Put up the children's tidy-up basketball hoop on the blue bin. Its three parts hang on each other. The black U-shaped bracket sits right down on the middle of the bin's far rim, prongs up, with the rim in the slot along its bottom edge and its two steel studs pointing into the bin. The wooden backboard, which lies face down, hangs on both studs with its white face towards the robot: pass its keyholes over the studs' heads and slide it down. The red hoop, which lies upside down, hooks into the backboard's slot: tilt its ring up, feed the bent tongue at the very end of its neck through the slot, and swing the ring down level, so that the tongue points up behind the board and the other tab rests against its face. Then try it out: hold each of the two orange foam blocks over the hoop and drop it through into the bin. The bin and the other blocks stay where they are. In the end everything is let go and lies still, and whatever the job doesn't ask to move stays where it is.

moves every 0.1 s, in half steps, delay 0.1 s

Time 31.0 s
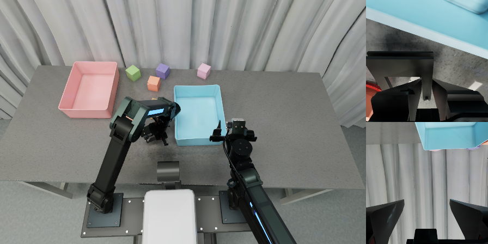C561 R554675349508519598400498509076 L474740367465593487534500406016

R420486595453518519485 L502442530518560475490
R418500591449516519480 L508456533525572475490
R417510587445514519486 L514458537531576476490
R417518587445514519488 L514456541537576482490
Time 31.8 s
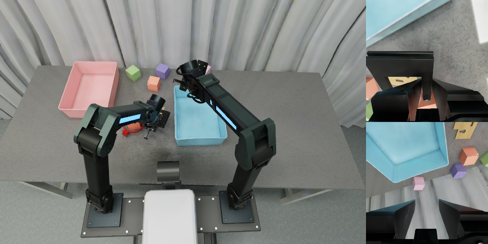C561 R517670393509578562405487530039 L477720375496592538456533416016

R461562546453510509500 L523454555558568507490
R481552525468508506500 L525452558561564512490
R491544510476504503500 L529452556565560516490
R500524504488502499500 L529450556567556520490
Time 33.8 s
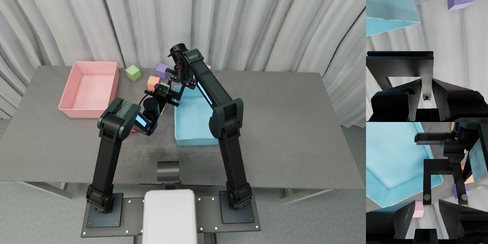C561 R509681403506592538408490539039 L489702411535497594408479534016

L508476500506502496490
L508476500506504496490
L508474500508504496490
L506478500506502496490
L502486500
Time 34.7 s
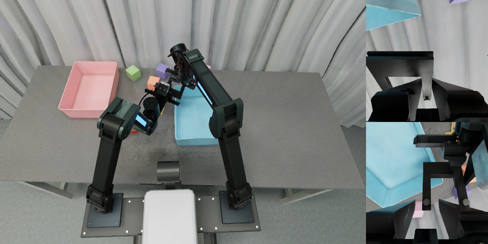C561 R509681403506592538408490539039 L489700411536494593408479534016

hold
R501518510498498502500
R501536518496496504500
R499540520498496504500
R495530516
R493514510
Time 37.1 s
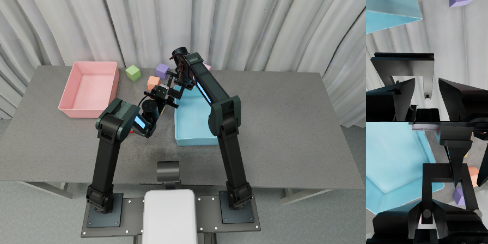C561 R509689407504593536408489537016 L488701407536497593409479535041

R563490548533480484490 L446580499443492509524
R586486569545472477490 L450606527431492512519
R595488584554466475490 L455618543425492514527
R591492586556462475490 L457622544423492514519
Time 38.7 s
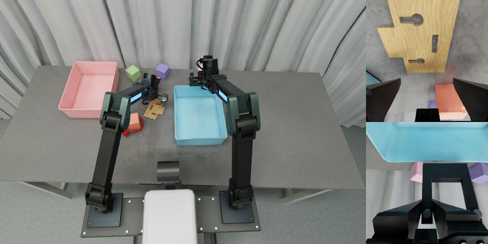C561 R535694428504563577400505501016 L468741417515585551406497534086

L502504498
hold
hold
hold
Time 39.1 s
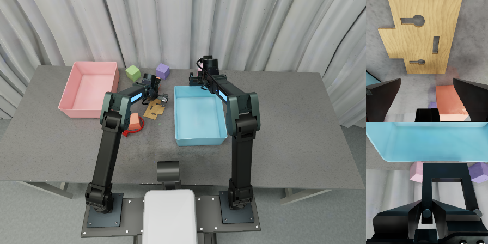C561 R535694428503563577400505501016 L468741417516585550406498534086

hold
R500506500
R500512502496500500490
R500516502
R498514502
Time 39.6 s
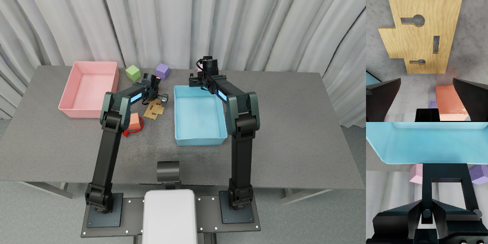C561 R535696428503564577400505501016 L468741417516585550406498534086

R498506502
R498506504
R498508504
R500508508
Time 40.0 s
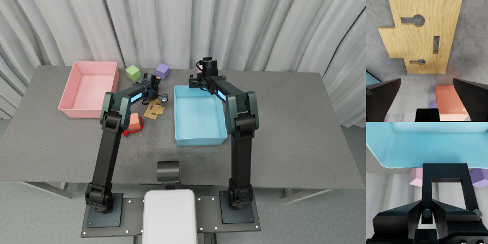C561 R535698429503565576400505501016 L468741417516585550406498534086

R499508510
R500514508492500500490
R500516506486500499490
R500508504488500499490
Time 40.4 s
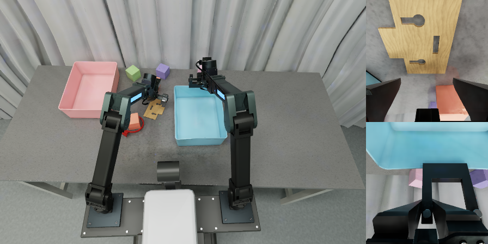C561 R535700431503566575400505500016 L468741417516585550406498534086

R500510502488500499490
R500514502488500499490
R500512500490502499490
R500514498490502499490
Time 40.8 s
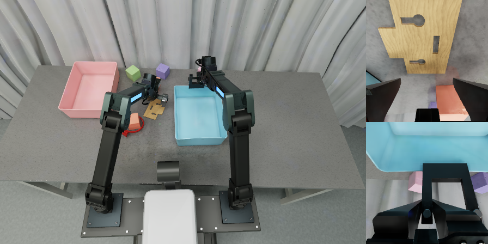C561 R535701432504571571400505500016 L468741417516585550406498534086

R500516498490500499490
R500518498490500501490
R500516498490500501490
R500514498490500499490
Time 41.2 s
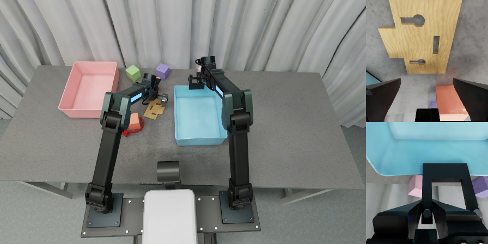C561 R535704433504574567400506500016 L468741417516585550406498534086

R500514498490500499490
R500514496490500499490
R500510496494500500490
R500510494
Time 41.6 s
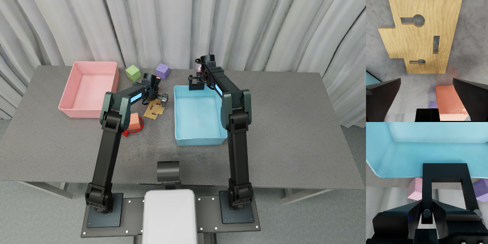C561 R535705434504576564400506499016 L468741417516585550406498534086

R500510494
R500510494
R500510494
R500510494
R500508494
R500508494
R500508494
R500508496
R500506496
R500506496
R500506496
R500506496
R500506496
R500504496
R500500500500500500490
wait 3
L500510502
L502518504
L502520504
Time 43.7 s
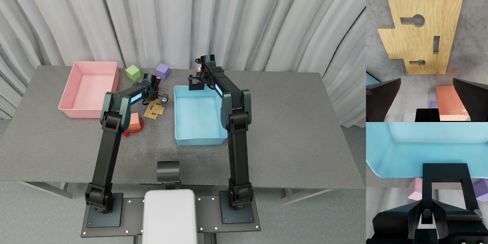C561 R535705434504577564400506499016 L468742417516585550406498534086

L502516504
L502506504
L502506504
L502510504
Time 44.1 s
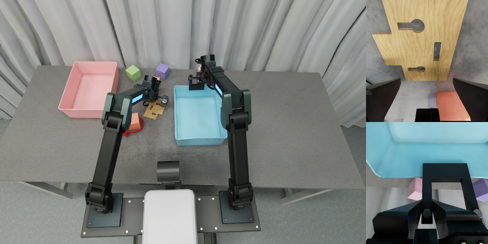C561 R535705434504577564400506499016 L468745417516586549406498534086

L502514504
L502512504
L502504504
hold
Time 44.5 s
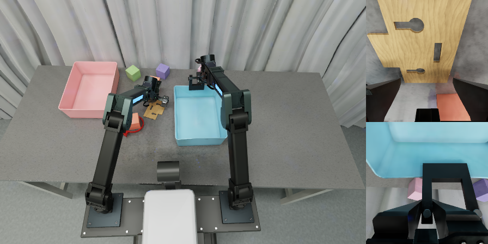C561 R535705434504577564400506499016 L468747418516585550406498534086

hold
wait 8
L500502498502500500460
L500502498502500500460
L500502496498500500460
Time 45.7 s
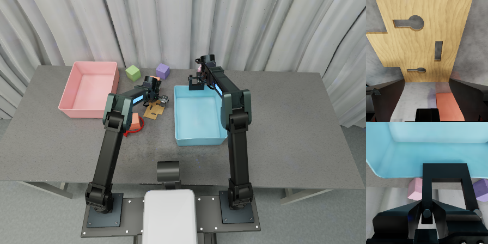C561 R535705434504577564400506499016 L468747419516584551406497533072

L500500496498500500460
L500502494498500500460
L500502494
L500502496
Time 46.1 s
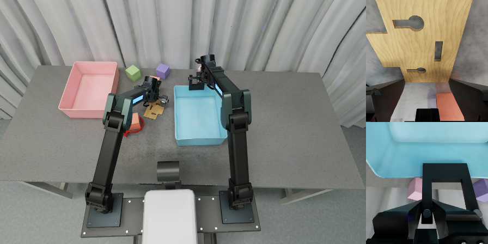C561 R535705434504577564400506499016 L468747419516584552406497533071

L500502496
L500502496
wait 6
R500500500500500500523
R500500500500500500523
R500498502502500500517
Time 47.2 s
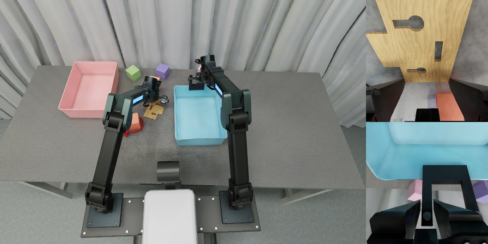C561 R535707433504578562400506499028 L469747419516584552406497533071

R499474516510500501500
R499472516510500501500
R499478510506500500500
R500484508
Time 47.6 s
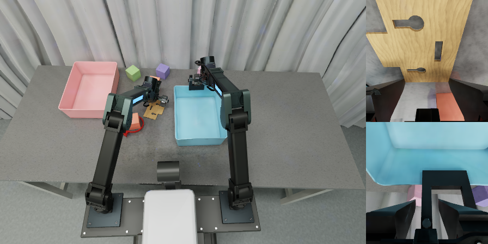C561 R534707433504578562400506499037 L469747419516584551406497533071

R500476492 L502484498498500496490
R501464476 L502468498496500492490
R489438447507482514510 L506448492486494473490
R479424423512462529510 L512428497477490457490
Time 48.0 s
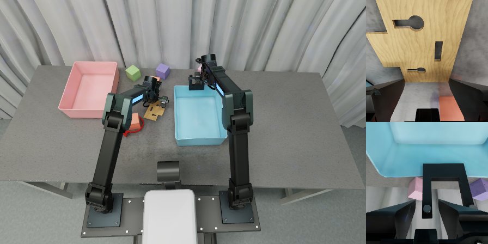C561 R535701430502577564400504498040 L470746415520587545406504533071

R449422411517446543516 L514414497471486444490
R431428406521440547512 L519414489467484440490
R404452402519434549516 L525422475465486440490
R388466401521434549511 L530424474465486440490
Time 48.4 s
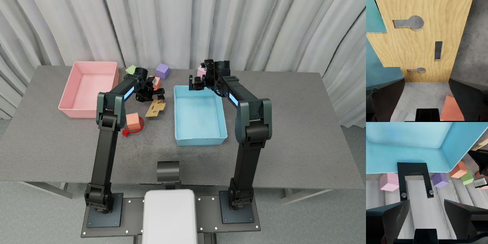C561 R527689413462565565408479467060 L473731410547584526412544518071

R379484411521436549506 L532426474465486440490
R374492420521438547500 L529422476467486440490
R387496441517446543500 L527426476469488442490
R402502458514454537500 L525428475471488442490
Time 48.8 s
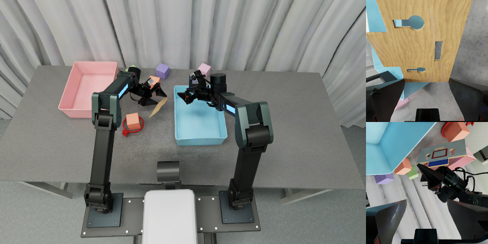C561 R506689399422540548438461432068 L479717403575565510436576491071

R433500476511468525500 L523434481477488451490
R457500485507480516500 L521440491484490457490
R478496495504490508500 L512452503496494472490
R492498498500494504500 L508464506501496480490
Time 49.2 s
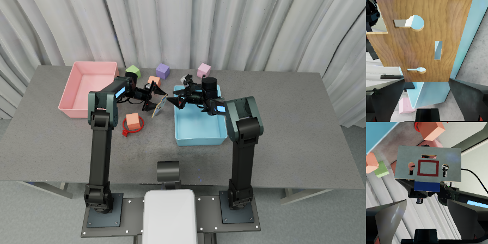C561 R494690396410525535457458420068 L483707397591541505462587468071

R496500496 L501474512509498490490
R496504494 L499480516512498497490
R498506496 L497482516514500501490
R498506496 L497482516516500501490
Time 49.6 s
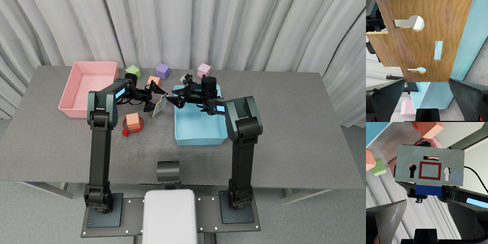C561 R493689396409523534459458419068 L483705397593536505468587463071

R498504496 L497484516516500501490
L497486516516500501490
L497490512512500501490
L498494508508500500490
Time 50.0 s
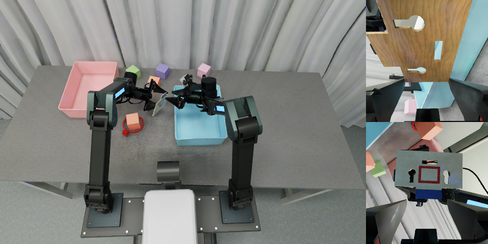C561 R493690395409524533460458419068 L483704398593535506469589466071

L498496506
L500498504
hold
hold
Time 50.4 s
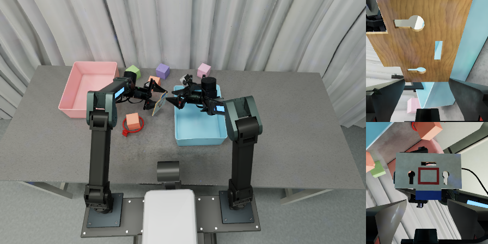C561 R493690395409524533460457419068 L483704398593535507469590469071

hold
hold
R482504507498502498500
R461508512498504496500
R457508516
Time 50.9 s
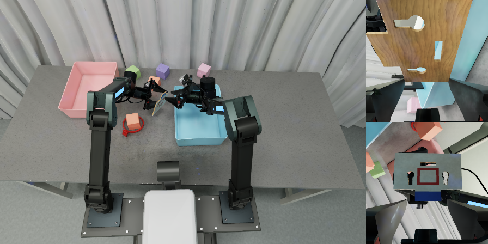C561 R491690396409524533460457419068 L483704398593535507468590469071

R467508516
R485504513
R497500510
R502496506502502500460
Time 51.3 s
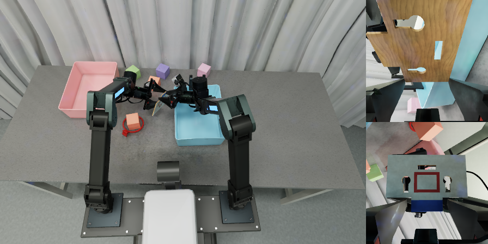C561 R485692397409526533459457420068 L483704398593535507468590469071

R502498506502502500460
R502498506502502500460
R502498506502502500460
R502498506502502500460
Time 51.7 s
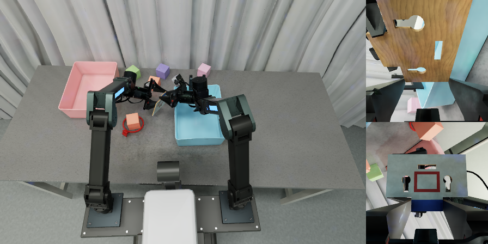C561 R484692397409526533459457420050 L483704398593535507468590469071

R502498504502502500460
R502498504 L500500500500500500516
R502498504 L500500500500500500516
L500500500500500500513
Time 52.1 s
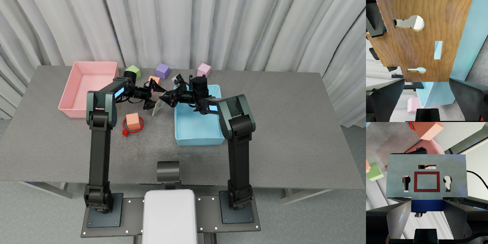C561 R485692397409526534458457420050 L483704399593535507468590469079

hold
R498500496
R498500496
hold
R512488507496506494490 L480492499
R523478517495514488490 L460486498
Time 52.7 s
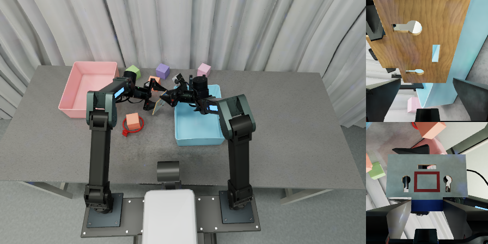C561 R485691398410525535457458420050 L483704399593535507468590469086

R556462541492534473490 L422486491511510517492
R581458559488548461490 L399490482520520535492
R602472566485554455490 L387510453525530554485
R610490565481556453490 L385524437528536562489
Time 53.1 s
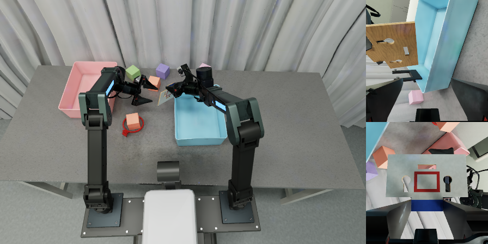C561 R496682405425542551434463435050 L468700398588548506454587480076

R612514565477558451490 L390540429532540564484
R612520567479558451490 L398546426536540564489
R604538568479556453490 L408564426538540564488
R598550570479556455490 L414574431540540564493
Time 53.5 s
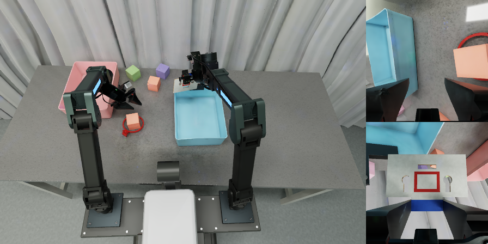C561 R515680418464566566407482467050 L448708382562578500422562509056

R573550560480548461490 L426584438540540564500
R551548549484542467490 L435588444538538564500
R528532532489526479490 L450582463535534556500
R513520521493514488490 L459572478531528548500
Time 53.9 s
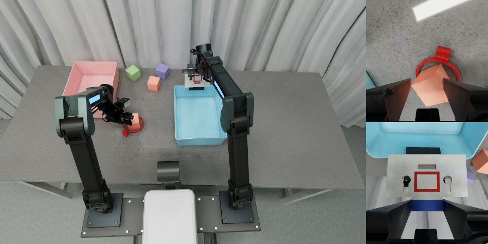C561 R526688430499577564400502496050 L435726366528596508411523540051

R507508510496506494490 L472550494524520533500
R506504502 L482532505517512521500
R506504498 L489514509509506511500
R504502500 L496506504504502504500
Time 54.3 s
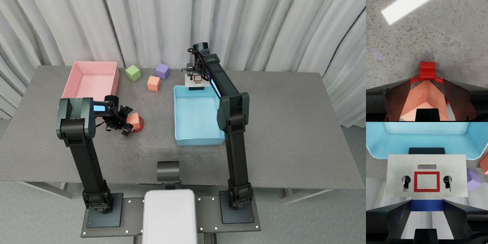C561 R526689432504578562400505499050 L430736364511598518414500551051

R504502500
R506502500 L500504496
R504504500 L500502496
L500502496
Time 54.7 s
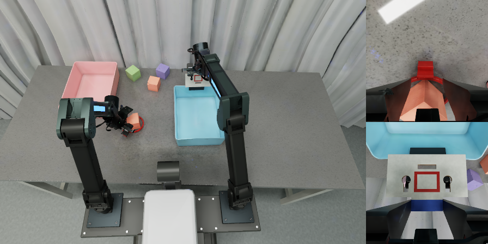C561 R527689432504578562400506499050 L429736364510598520414499552051

hold
hold
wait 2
R500502508502500502490
R499506516502498502490
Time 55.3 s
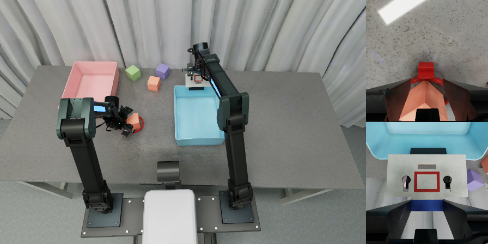C561 R527689432505578562400506500050 L429737364510598519415498552051

R497504520
R497504516
R494502508
R492502502
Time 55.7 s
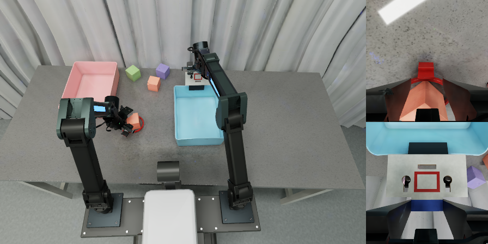C561 R527690435504577563400506500050 L429737364510598519415498552051

R492504502
R494504504
R496504504502498500490
R498504504504498500490
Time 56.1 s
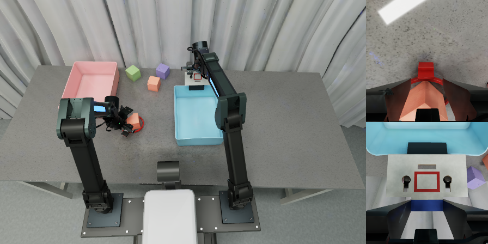C561 R526690435504578563400506500050 L429737364510598519415498552051

R500502502510500501490
R502496502516500501490
R502496500526500502490
R500496496534498502490
